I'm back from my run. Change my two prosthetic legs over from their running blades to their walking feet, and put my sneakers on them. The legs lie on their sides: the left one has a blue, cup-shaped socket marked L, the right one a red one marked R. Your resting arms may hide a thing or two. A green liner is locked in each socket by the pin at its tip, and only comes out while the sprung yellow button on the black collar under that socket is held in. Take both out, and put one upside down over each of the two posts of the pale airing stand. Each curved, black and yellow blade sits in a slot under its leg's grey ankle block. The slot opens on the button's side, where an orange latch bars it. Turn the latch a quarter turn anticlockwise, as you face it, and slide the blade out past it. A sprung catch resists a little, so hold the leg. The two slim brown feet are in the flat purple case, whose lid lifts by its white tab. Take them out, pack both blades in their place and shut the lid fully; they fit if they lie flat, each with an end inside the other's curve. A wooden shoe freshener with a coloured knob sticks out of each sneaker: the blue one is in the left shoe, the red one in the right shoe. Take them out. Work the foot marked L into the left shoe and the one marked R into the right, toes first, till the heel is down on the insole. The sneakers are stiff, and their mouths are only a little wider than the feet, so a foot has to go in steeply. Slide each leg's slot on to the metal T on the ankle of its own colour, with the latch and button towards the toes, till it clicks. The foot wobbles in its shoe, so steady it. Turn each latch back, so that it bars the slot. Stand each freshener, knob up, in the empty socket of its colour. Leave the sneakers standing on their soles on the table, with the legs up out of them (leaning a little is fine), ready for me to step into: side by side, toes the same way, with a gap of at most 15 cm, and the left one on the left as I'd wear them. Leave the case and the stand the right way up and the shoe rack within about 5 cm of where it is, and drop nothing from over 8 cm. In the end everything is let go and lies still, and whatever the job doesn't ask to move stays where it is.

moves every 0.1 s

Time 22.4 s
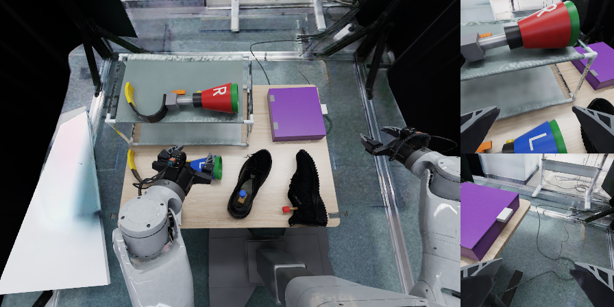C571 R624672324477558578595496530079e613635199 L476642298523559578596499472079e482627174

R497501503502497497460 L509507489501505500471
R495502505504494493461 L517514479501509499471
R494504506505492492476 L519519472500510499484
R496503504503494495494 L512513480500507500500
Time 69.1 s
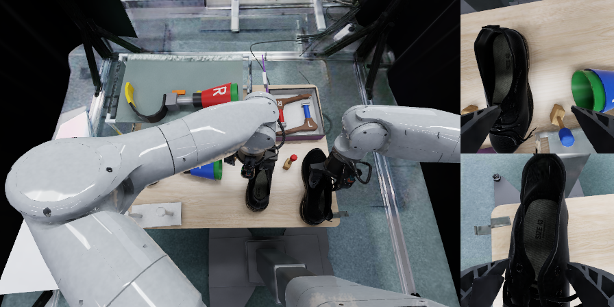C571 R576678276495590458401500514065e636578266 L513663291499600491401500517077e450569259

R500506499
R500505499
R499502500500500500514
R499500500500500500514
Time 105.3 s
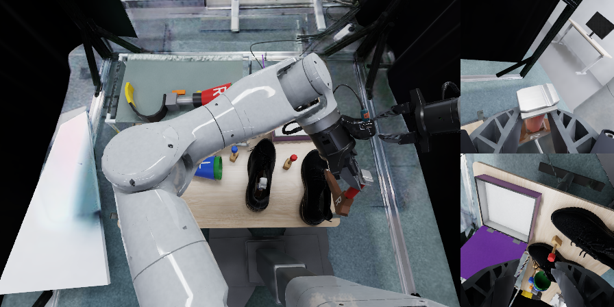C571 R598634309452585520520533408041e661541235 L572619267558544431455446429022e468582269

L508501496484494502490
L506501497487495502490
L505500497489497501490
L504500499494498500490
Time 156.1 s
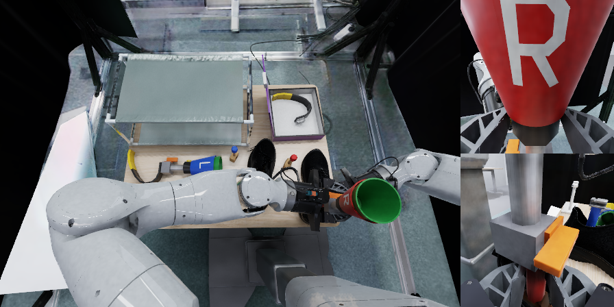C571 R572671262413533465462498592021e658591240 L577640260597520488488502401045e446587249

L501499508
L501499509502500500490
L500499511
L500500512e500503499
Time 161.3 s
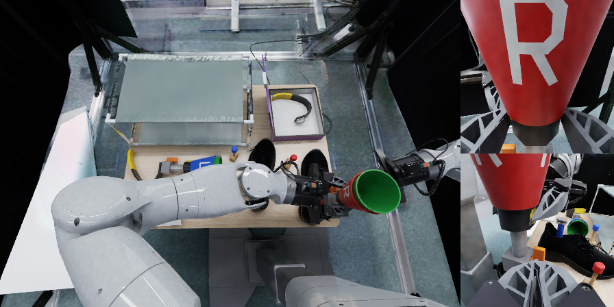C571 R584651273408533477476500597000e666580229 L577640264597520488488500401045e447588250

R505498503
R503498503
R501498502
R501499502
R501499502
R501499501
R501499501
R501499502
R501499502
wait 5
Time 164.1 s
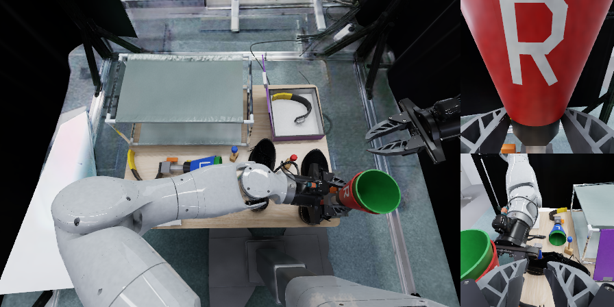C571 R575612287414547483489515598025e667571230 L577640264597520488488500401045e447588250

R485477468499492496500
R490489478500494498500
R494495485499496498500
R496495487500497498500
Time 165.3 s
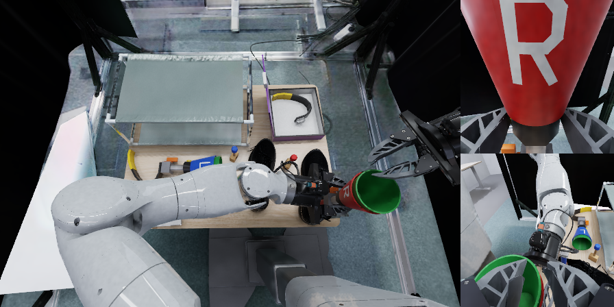C571 R569604273420552471477518596025e668569229 L577640264597520488488500401045e447588250

hold
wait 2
R499507499
R500512498
R500514497
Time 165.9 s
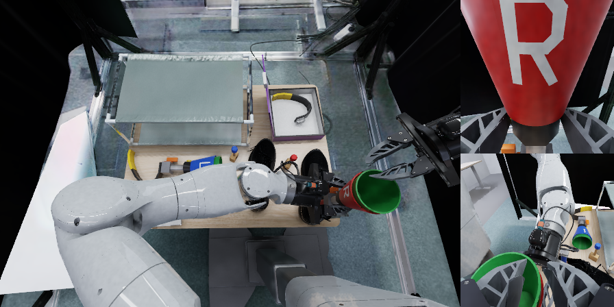C571 R569607273420552471477518596025e668570229 L577640264597520488488500401045e447588250

R500509498
R500508499
R500508500
R500509499
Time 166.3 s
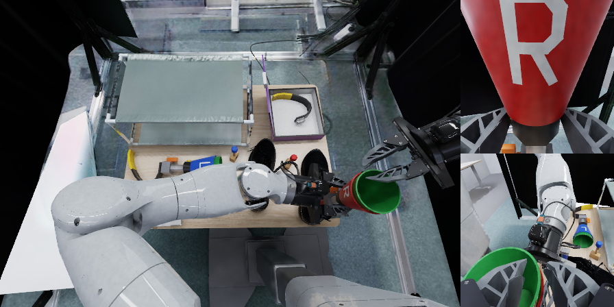C571 R569610273420552471477518596025e668570229 L577640264597520488488500401045e447588250

R500509499
R500509499
R500507500
R499504500500500500475
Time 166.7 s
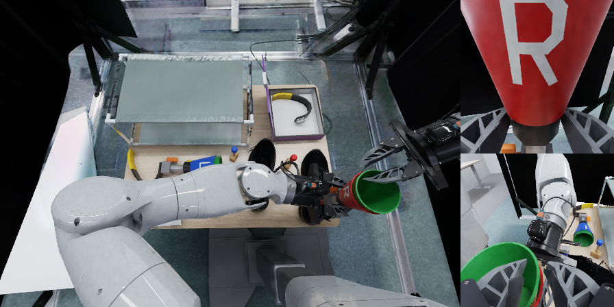C571 R569612273420552471477518596018e668571229 L577640264597520488488500401045e447588250

R499502500500500500474
R500502499500500499488
hold
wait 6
R500494500
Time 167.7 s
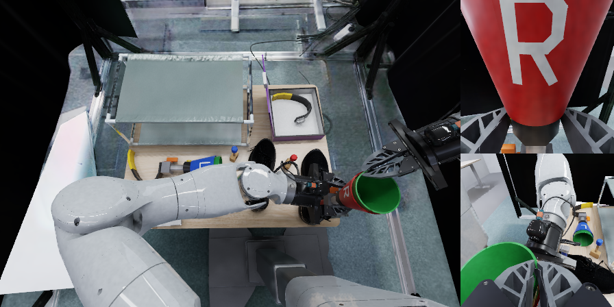C571 R569612273420553471478518596005e668570229 L577640263597520488488500401045e447588250

R500486500
R500479501
R500477501
R500462501
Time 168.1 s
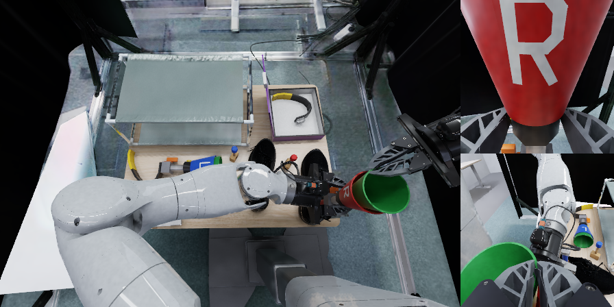C571 R569604272420553471478519596005e668569229 L577640263597520488488500401045e447588250

R500447501
R499440503
R499440503
R499463502
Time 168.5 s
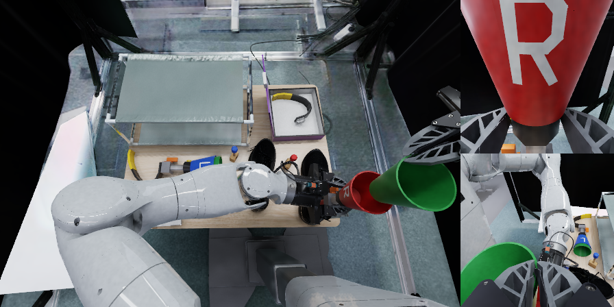C571 R569583272420553471478519596005e667565231 L577640263597520488488500401045e447588250

R499486502
R500497500
R500498500
R500498500
R500498500
R500498500
R500498501
hold
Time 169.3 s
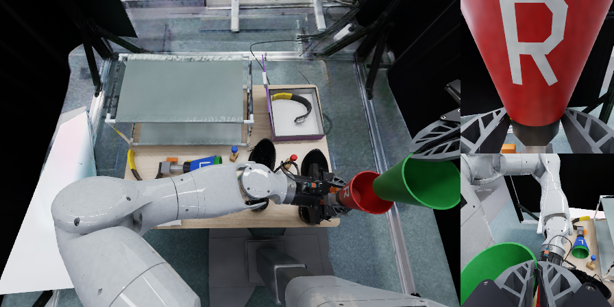C571 R569581273420553471478518596005e667565231 L577640263597520488488500401045e447588250

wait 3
L500500501
L500500502
L500500502500500500534
L500500502500500500534
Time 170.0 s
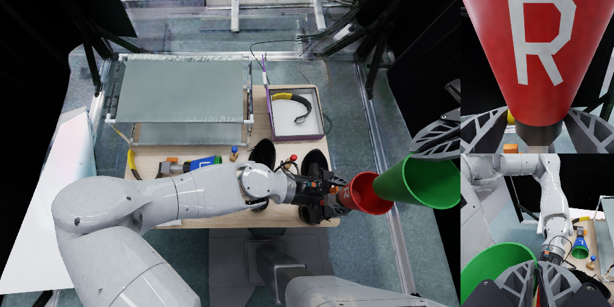C571 R569581273420553471477518596005e667565231 L577640264597520488488500401060e447588250

L500500501500500500527
L499501500500500501507
hold
hold
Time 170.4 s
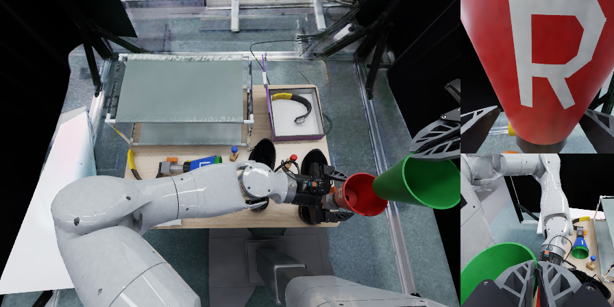C571 R569581273420553471477518596005e667565231 L577640264597520488488500401077e447588250

L499502501
L499502501
hold
hold
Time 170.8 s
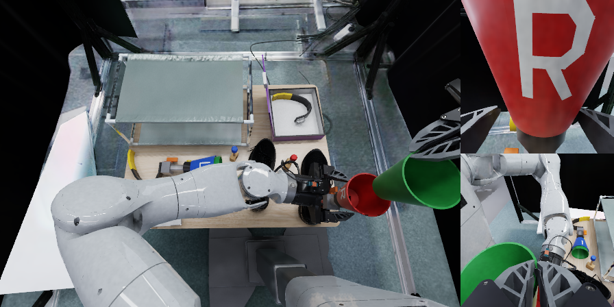C571 R569581273420553471477518596005e667565232 L577640264597520488488500401077e446587249

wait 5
R486500500497500504496 L485497502
R471500501493500507496 L471494504
R466503501491500507496 L465492506501500499500
R477503500494500504496 L477494503
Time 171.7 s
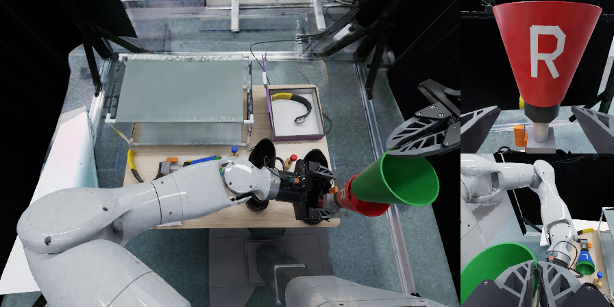C571 R559580274416543468476523594005e664567238 L567638266597520488488501401077e441584244

R480503503494500504496 L482492511502501497500
R475502508492501507496 L481487519504502494500
R472504509490501508496 L477487528506500494500e496500493
R482504505493500504496 L485492519504500496500e497502494
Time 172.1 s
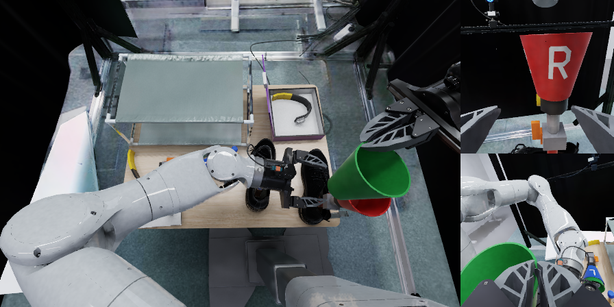C571 R549580276412531465474530592005e660571244 L559633273598513487486507401077e440583242

R485504508494501504496 L488491521504500495500
R482503514492502506496 L487487525505502493500
R480505516490502507496e485519516 L486486532507502492500
R486504511493501504496e489515511 L491491523505501495500
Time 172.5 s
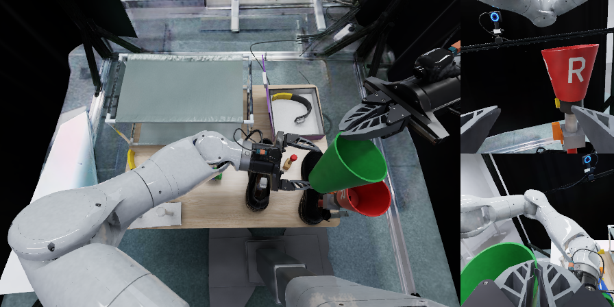C571 R542581282409520464473537589005e656575250 L553628283599505485484515402077e441584244

R485503513492501506496 L491489522505499492500
R481502519490502508496 L489482524506499487500
R482505518491502507496 L490487523505498490500
R481505520489502508496 L492487518504496488500e506518497
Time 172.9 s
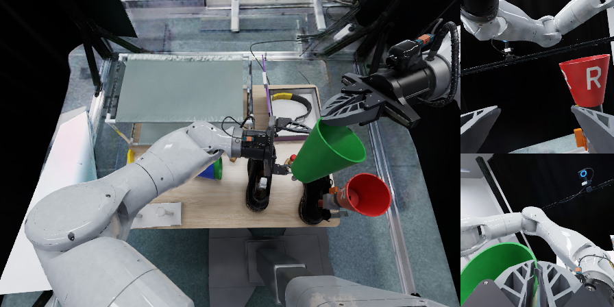C571 R536580289407506465471544585005e649581255 L549622292599490487490524404077e444587246

R478504525487503511496 L493482516504495484500e506524494
R478507527486503512496 L493482514503493482500
R480507527486503512496 L494482511503492482500
R481507525486503512496 L495485506502492483500
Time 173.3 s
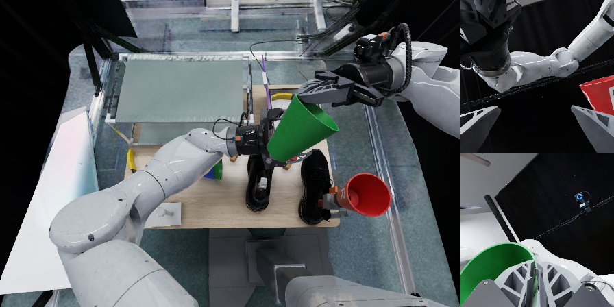C571 R527581300406482470465554577005e639590261 L546614297594466496507530405077e446595243

R482506524486502512496e469528506 L495485504501492482500e508533482
R486505520487501513496e470528503 L493485502500492482500e512544471
R489504517487501514496 L490484502500491482500
R493505512488500515496 L488484500500490482500
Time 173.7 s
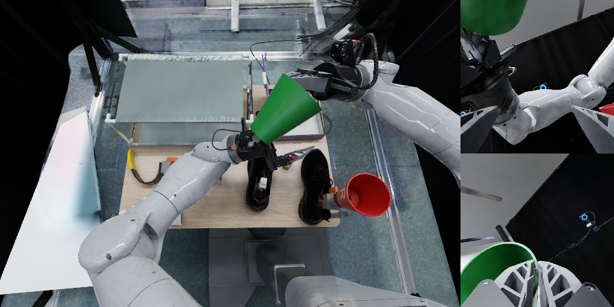C571 R522582308412459476454559567005e628599262 L543607298582444506525527407077e451610234

R495505508489500515496 L489485497500490481500e523541463
R496506507489500514496 L487485495499490481500e526539460
R497505506489499515496 L483485495498490481500
R497504503493499509496 L477486493497490482500
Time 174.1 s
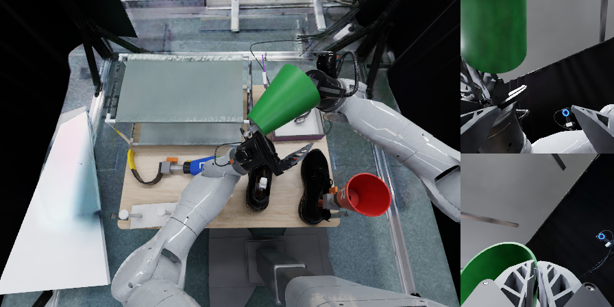C571 R521582311423438483442557558005e619606262 L537601296564425517543516411077e459623220

R497504500497500502496 L474487491496491482500e522520462
L468489491496492483500e519515463
L467491492496493485500
L472493493496495489500
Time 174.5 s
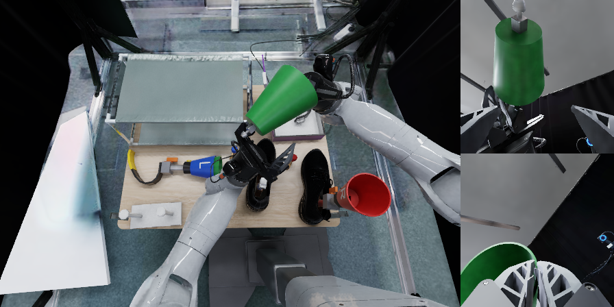C571 R521583311424437484441557558005e617607261 L524597293543414528554499416077e465628207

L480494492497496492500e515507474
L483496493498497494500e521509475
L483496496498497493500
Re498504497 L486497497499497495500
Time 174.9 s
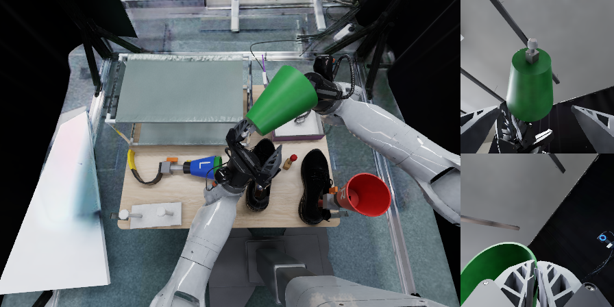C571 R521583311423438484442557558005e617608261 L518596291534412533557492418077e470630199

Re497505497 L491497497499498496500e517505487
L493497497499499497500e522507486
L492497498500498497500
L492498498500498498500
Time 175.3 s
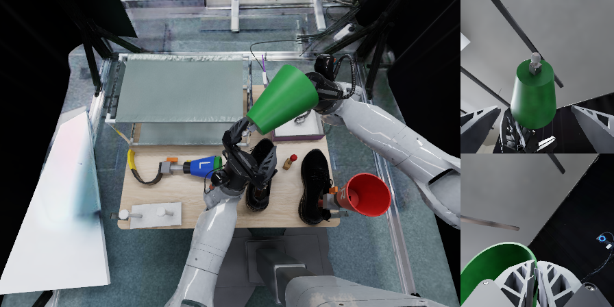C571 R521583311424437484442557558005e617609260 L515595291530411534557489419077e476632194

L494498498499499498500
L495498498499499497500e519504490
L495498499e523505490
L495498499
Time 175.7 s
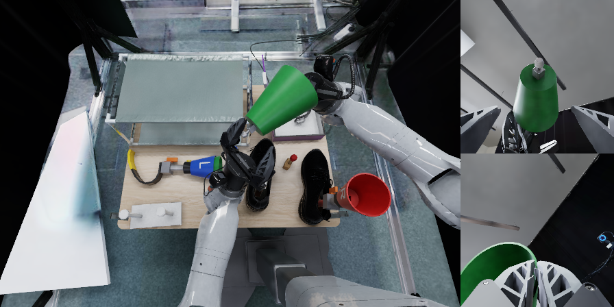C571 R521583311424437484441557558005e617609260 L513595290528411535558486420077e480633192

L497499499
hold
hold
hold
L502488502499499500500
